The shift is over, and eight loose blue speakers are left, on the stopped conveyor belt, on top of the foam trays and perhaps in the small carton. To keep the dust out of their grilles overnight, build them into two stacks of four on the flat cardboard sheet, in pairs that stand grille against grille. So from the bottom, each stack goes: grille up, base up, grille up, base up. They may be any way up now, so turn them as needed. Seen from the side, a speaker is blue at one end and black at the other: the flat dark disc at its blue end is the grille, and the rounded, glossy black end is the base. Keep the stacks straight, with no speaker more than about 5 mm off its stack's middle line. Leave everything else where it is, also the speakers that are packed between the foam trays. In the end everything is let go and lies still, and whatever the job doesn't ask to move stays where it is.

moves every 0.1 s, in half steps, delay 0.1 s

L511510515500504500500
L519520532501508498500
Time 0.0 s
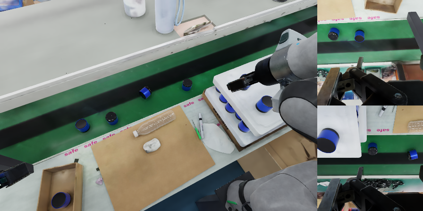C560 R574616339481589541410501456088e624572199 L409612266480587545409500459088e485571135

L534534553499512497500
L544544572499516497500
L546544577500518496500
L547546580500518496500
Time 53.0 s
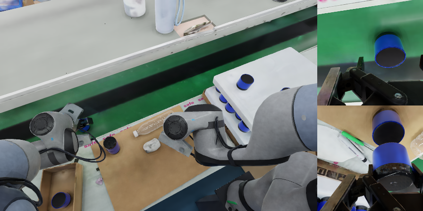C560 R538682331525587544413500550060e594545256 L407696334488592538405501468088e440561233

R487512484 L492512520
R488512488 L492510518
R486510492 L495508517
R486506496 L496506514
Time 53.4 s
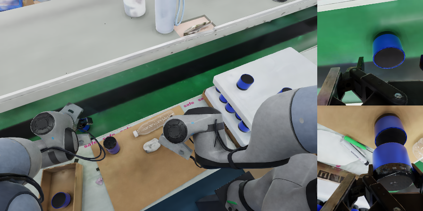C560 R538683329525587543414499551060e593545255 L406697335488592537405500468088e439562235

R487502499 L497504512
R487500501 L497502512
R487500501 L497502512
R487500501 L497500512
R487500501 L500502511
R487500501 L500502511
R487500501 L500502511
R488500502 L500502511
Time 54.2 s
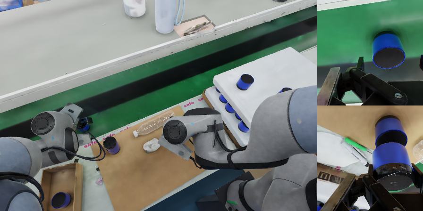C560 R538684329525587543414500551060e593545256 L406697336488592538405501468088e439563235

R491500505 L500502511
R495498507 L500502511
R497498507 L499502508
R499498508 L500502504
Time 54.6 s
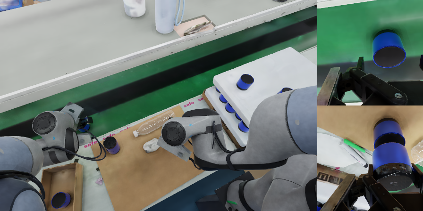C560 R537684328525587543413500550060e592545256 L406697337487592538406500467088e440563236

R500498506
R500498506
R500498506
R500498506
R500498506
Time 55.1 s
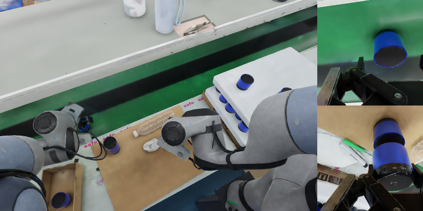C560 R537684328525587543413499550060e592545256 L406698337486591538406500467088e440563236

R500498506
R502500505
R503500503
R506500502
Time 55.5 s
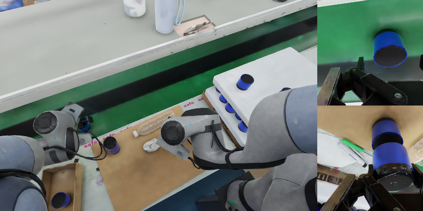C560 R536684329524587544413499550060e592545256 L406698337486591538406500467088e440563237

R506500502
R506498502
R504502502 L497504501
R504504502 L497510503
R504506502 L497514503
R503508503 L498518506
R501510503 L497520507
R500508504 L499518508
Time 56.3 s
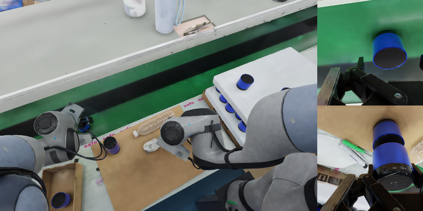C560 R536685328525587543414500550060e591545257 L406699337486591538406500467088e439564237

R500510504 L499518508
R500510504 L496518509
R500508504 L496516509
R500510504 L496518509
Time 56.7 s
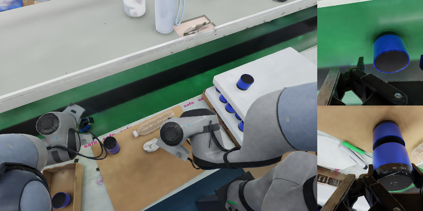C560 R536686328525587543414500550060e590546258 L405702338486591538406500467088e439566239

R498510504 L496518509
R498508504 L497516507
R500510504 L496518509
R500510504 L496518509
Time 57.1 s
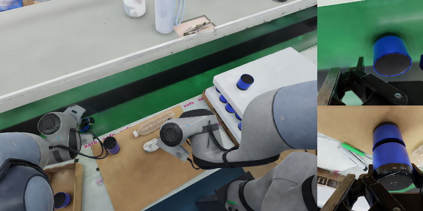C560 R536688328525587543414500550060e589546259 L405704339486591538406500467088e438568241

R500508504 L496516509
R501510503 L498516510
R500510504 L498518510
R501508503 L497516507
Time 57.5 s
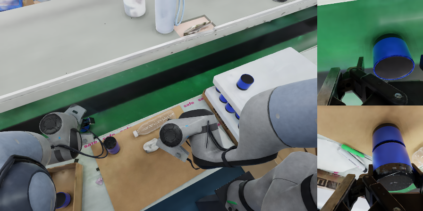C560 R536689328525587543414500550060e588546260 L405706340486591538406500467088e438569243

R500506504 L498512506
R500504504 L498508506
R500500504 L498502504
R503500503
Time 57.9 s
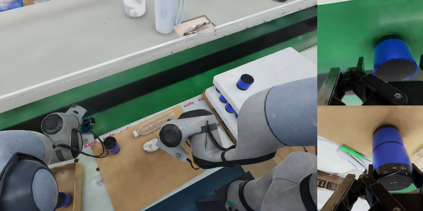C560 R536690328525587543414500551060e587546261 L404708341486591538406500467088e437571244

hold
hold
hold
hold
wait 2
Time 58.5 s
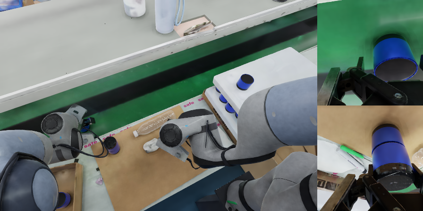C560 R536690329525587543414500550060e587546261 L404708341486591538406500467088e437571244

R501500498500500500529 L500500500500500500460
R501500498500500500529 L500500500500500500460
R502500496500500500529 L500500500500500500460
R501500498500500500522 L500500500500500500460
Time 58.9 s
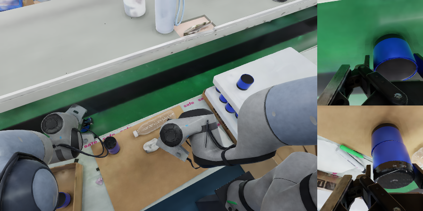C560 R536690329525587543414500550072e587546261 L404708341486591538406500467065e437571244

R503500499500500500510 L502496496498500499460
L502496496498500499460
L502496496498500499460
L502496496
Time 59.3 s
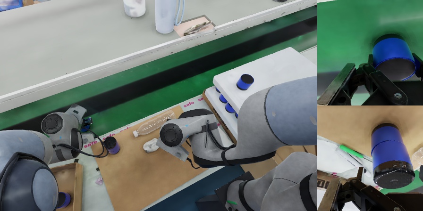C560 R536690329525587543414500550088e587546261 L404708341486591538406500467060e437571244

L502496496
L502496496
L502496496
L502496496
R502482494 L511478494
R501464492 L520460489502502501490
R513432495496500500500 L554438485504508502490
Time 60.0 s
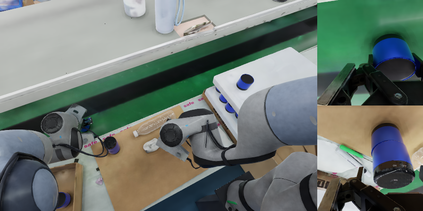C560 R536690329525587543414500550088e588546260 L404708341486592538406500467060e438570244

R528400496 L586424481506514502490
R548392505494498500500 L606426475506518502490
R564396507493498501500 L610434470504518502490
R578412506490498502500 L604444469504518502490
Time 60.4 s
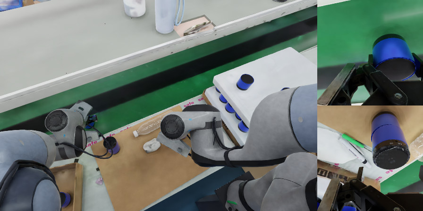C560 R538680331525587542414501551088e594545254 L415699342488590541404499473060e442566240

R564440498492498503500 L572460472504512502490
R565452499490498502500 L569462475504512502490
R568458498488498502500 L569462479503514503490
R575456503488498502500 L579458481503516503490
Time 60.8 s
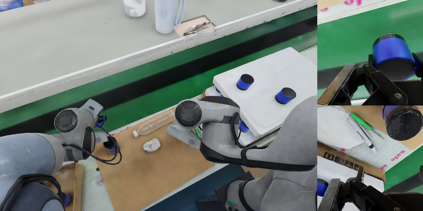C560 R547671335525588541413501550088e605546246 L428694341491590543402499481060e448561236

R561460499490500502500 L566462482504512502490
R562458497490498504500 L569460481502514501490
R566458493490498504500 L569458481499514502490
R573456496488498504500 L578454480499516502490
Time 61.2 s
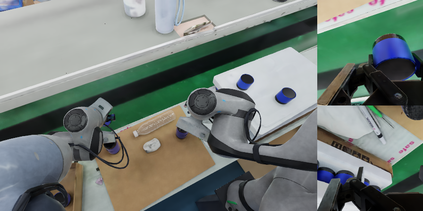C560 R556666338525589539414503550088e612547241 L439690341494590544401499488060e452558232

R560464490490498504500 L566460482500514500490
R561464489490498504500 L570460482500514500490
R564466487489496506500e574536446 L573460481498514499490
R572464489489496506500e576542443 L582458480498516499490
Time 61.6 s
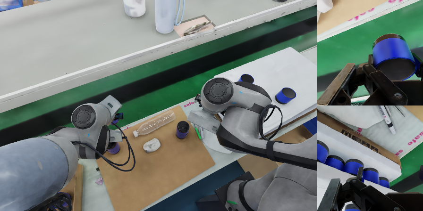C560 R566661340526589537414504550088e618550235 L450685341497590544400499495060e455556229

R557470487491496507500 L566462482500514500490
R559468488492494508500 L570462482500516500490
R566470488493494506500 L573464481500516500490
R576468490493494506500 L583464478498518499490
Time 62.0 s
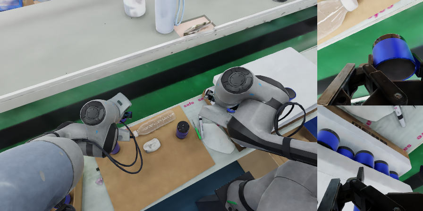C560 R575657342525591534414505551088e624553230 L461680341500590543400499502060e457554225

R561474489494494504500 L565468479500516500490
R563476489496494505500 L569468479500516500490
R566476488496492505500 L572468478500518500490
R576476490493492506500 L584468476500520500490
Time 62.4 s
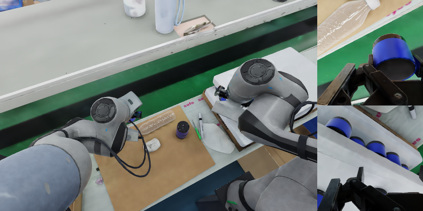C560 R585653343524592532414505551088e628557224 L472677340503591542400499509060e459552223

R561480489493492506500 L568474478500516500490
R561480489495492507500 L569472479500516500490
R565480490496492505500 L574472479500516500490
R575480492496492505500 L585470479500518500490
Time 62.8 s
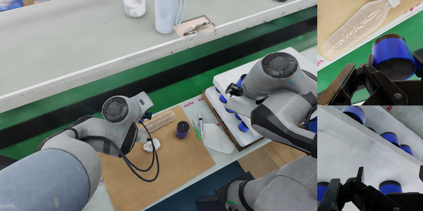C560 R595651343522593531414504550088e631561219 L484674338506591541401499517060e461551220

R558484490496494505500 L570474483500514500490
R561482493495494507500 L572472484501516498490
R565480495496492505500e535542467 L575470486501516498490
R574480498496492505500e535542469 L587468484501518498490
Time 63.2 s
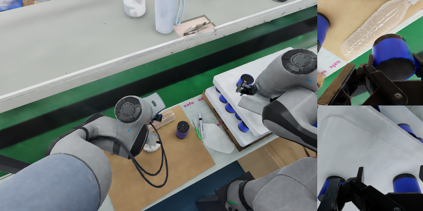C560 R606649344522593530413504550088e632564214 L495672335509591540403499524060e463551218

R558482496495492507500 L570472488501514498490
R558484496497492507500 L573470487501514498490
R564484496497492507500 L575468486501516498490
R574486498495492507500 L587466484501518498490
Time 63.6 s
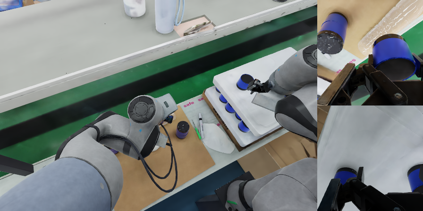C560 R616648345520593529413503549088e634567212 L506669333512591539405499531060e465550217

R560488497495492507500 L571470486501514498490
R559488499496492505500 L575472486501514498490
R563488500498492506500 L578474485501516498490
R566490502496492505500 L582474484499516497490
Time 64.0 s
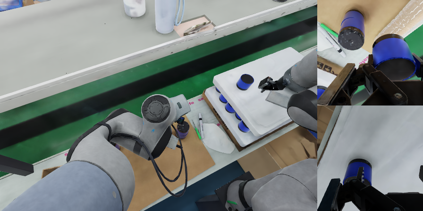C560 R627646346519594529413503549088e634568210 L518666331515591538408499538060e467550216

R556490500497492507500 L573478487499514497490
R549492501497492507500 L560492490499512497490
R543494501496492505500 L547508496499510497490
R539496501496492505500 L540518497500508496490
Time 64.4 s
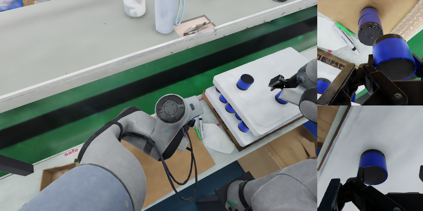C560 R636645347517594529413501549088e635569210 L527664328517592537410499544060e468550216

R532498500496492505500 L538522503500508496490
R526500500496492505500 L535524504502506496490
R522500500497492503500 L536520508502506496490
R519500501497492503500 L534518512503506497490
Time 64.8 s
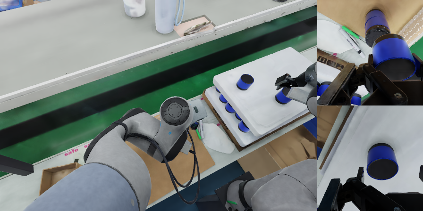C560 R641645347516594529412500548088e636570209 L531667326517592535411499546060e469551217

R517500501497492503500 L533516514504506495490
R516502502497492503500 L531514515504504495490
R514502502497492503500 L529514514502504494490
R508502501495492502500 L522510514
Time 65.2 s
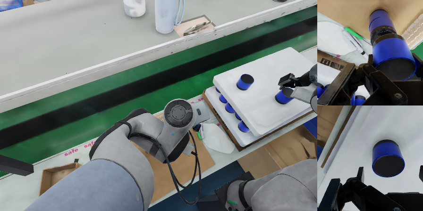C560 R644644347516594529412500548088e636570209 L533669325518592534412499548060e470552219

R504502502495492502500 L519506517
R499502502495492502500 L517502516
R497504501495492502500 L517502516
R497504501495494502500 L515502515
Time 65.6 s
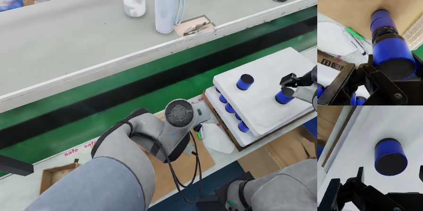C560 R646644348516594529412500548088e637570209 L534669326518592534413500548060e470552220

R497504501495494502500 L516502513
R497504501495494502500 L516502513
R497504501495494502500 L516502513
R497504501495494502500 L516502513
R497504501495494502500 L516502513
R495502502497494503500 L514504512
R495502502 L511504509
R495500502 L507504505
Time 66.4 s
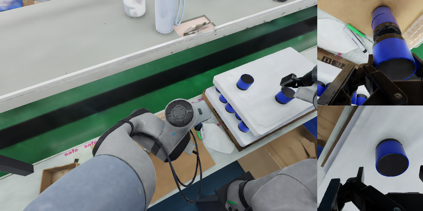C560 R646645347515595528411501546088e637570210 L535669327520592535413500549060e470552221

R494500500 L503502503
R494500500
R494500500
R494500500
R494500500
R493500501
R493500501
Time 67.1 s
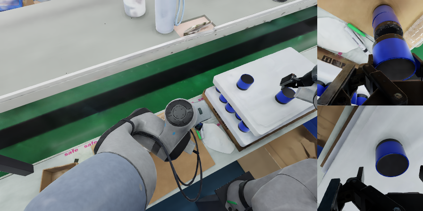C560 R646645348515595528411501545088e638570210 L536670327520591535413501549060e470553222

R496498500
hold
hold
hold
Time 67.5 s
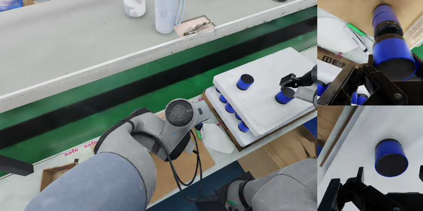C560 R646645348515595528411501545088e638570210 L536670327521591535413501549060e470553222

R496500498
R494506500 L500502500
R493512501 L500506500
R492514503 L499506502
R492518503 L501510503
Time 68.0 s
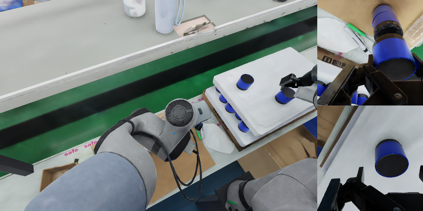C560 R646645348515595527411501545088e638570211 L536670327521591535413501549060e470553222

R493520506 L501512503
R495520507 L501510503
R497522507 L500510504
R498524510 L500510506
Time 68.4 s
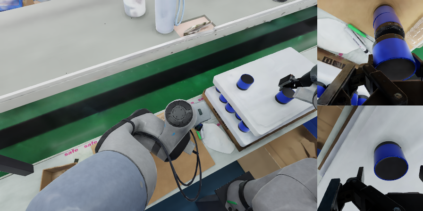C560 R645647348513595527411499545088e639571211 L536671327521591535413501550060e470553223

R501524509 L500508506
R502526510 L500510506
R502528510 L500510504
R502526510 L498510504
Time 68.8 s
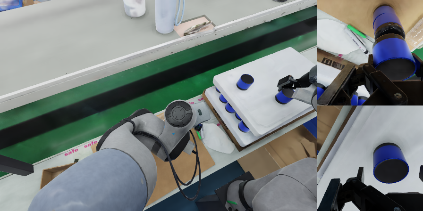C560 R645649348512596527411498545088e640570212 L536673328521591535413501550060e471554224

R502526512 L498510504
R502526512 L498510504
R502526510 L499508502
R502526510 L499508502
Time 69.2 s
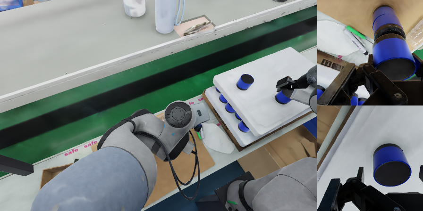C560 R645651349512596527410499544088e640569214 L536674328521591535414501551060e471554225

R502528510 L501510503
R501526509502504496500 L499508502
R499520508502504496500 L499506502
R500514506504504495500 L499504502
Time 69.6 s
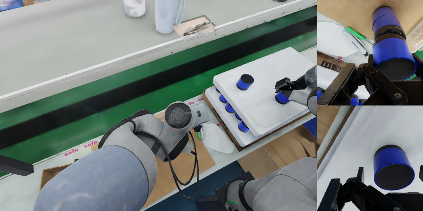C560 R646654350512596526410499544088e640568215 L536675328521591535414500551060e471555225

R500510506504504495500
R500510506504504495500
R500510504503504497500
R500510504503504497500
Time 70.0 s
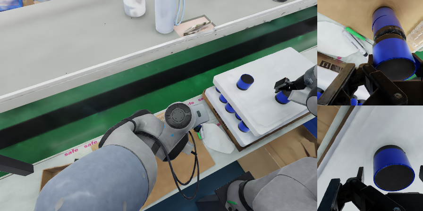C560 R646654350512596527410499544088e640568216 L536676328521591535413500550060e471555226

R500510504503504497500
R498510506504504495500
R498508506504504495500
R498510504
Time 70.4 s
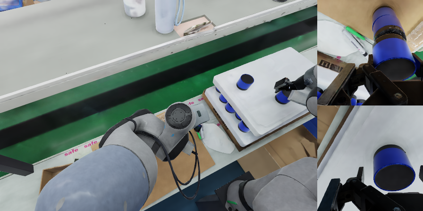C560 R646654350512596527410499544088e640568216 L536676328521591535413501549060e471555226

R499508502
R500506500
R500506500
R500506500
R500506500
R500506500
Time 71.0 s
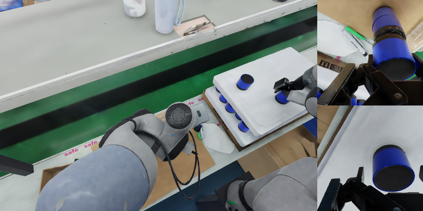C560 R646655350513595527410499544088e640568216 L536676328521591535413501549060e471555226

R500506500
R501504498
R503502497
R505500498
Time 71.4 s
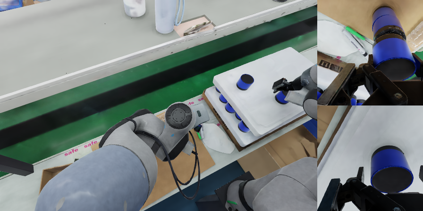C560 R645655351513595528411500545088e640567216 L536676328521591535413501549060e471555226

R505500498
R505500498
R505500498
R505500498
R505500498
R505500498
R503500497
R503498497
hold
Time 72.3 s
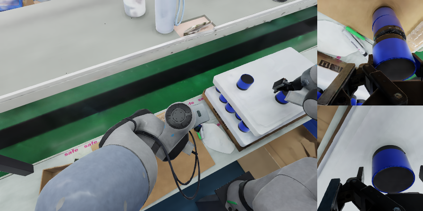C560 R646655351514595528411500545088e639567217 L536676328521591535413501549060e471555226

hold
hold
hold
hold
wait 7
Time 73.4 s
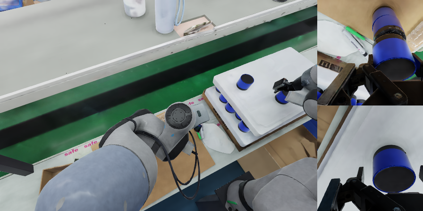C560 R646655351514595528411500545088e639567216 L536676328521591535413501549060e471555226

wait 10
R498500499499500502460 L500500500500500500528
R498500499499500502460 L500500500500500500528
R498500499499500502460 L500500500500500500528
R498500499499500502460 L500500500500500500522
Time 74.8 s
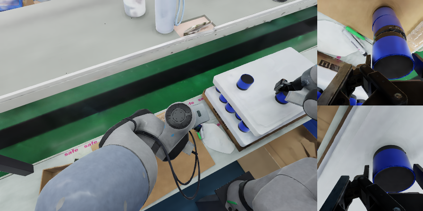C560 R646655351514595528411500545066e639567216 L536676328521591535413501549073e471555226

R498502499499500502460 L501502498500500500508
R498502499499500502460 L499502497
R498500499499500502460
hold
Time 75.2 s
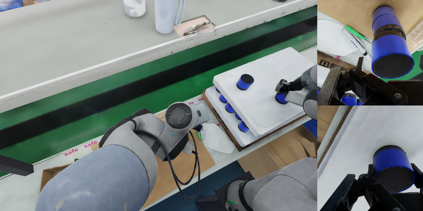C560 R646655351514595528411500545060e639567216 L536675328521591535413501549088e471555226

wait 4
R489486495499502502490 L496480494
R482470492497504503490 L493460491497498497500
R457456484494510508490 L485438485493496491500
R439446481494514510490 L472420480487494484500
R442448484495516511490 L466426477488496486500
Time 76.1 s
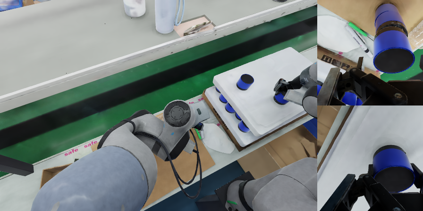C560 R642653349513596524412500547060e638566216 L537672329524591534412505548088e470554224

R433454483495520513490 L459436474485496483500
R427460483494522515490 L459450468483496478500
R422464485493524517490 L463462465482496475500
R412464487493524517490 L462470467481494473500
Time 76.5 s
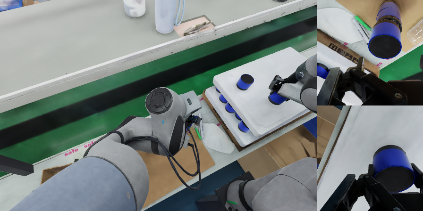C560 R632648345509598518416497555060e636566215 L533663328533590529412519544088e468551218

R405466489492526518490 L464474466481494473500
R407468490491524516490 L468474467484494472500
R407468490491524516490 L472472469484496470500
R406468491490526518490 L472472469485496468500
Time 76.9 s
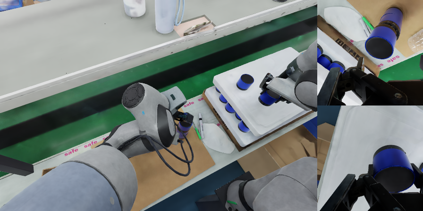C560 R618646342502599513423494564060e636565217 L528661326545587522414535537088e466550215

R410470493490526518490e501488524 L474472470485496468500
R409472495489526517490e497484527 L473472471489494465500
R409474495488526514490 L473470471489494463500
R414476499488526512490 L473472471490494466500
